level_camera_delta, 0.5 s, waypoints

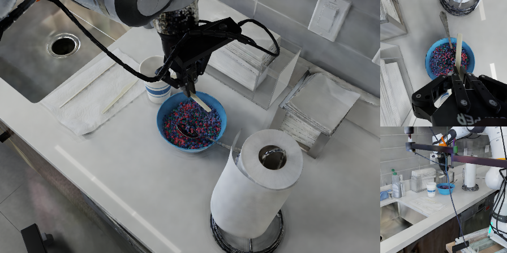R 1 644 486, 15 97 -21, -81 0 -59, 11. Camera 825, 0 85 52, 100 -1 0

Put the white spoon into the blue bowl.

R555607500496486496489
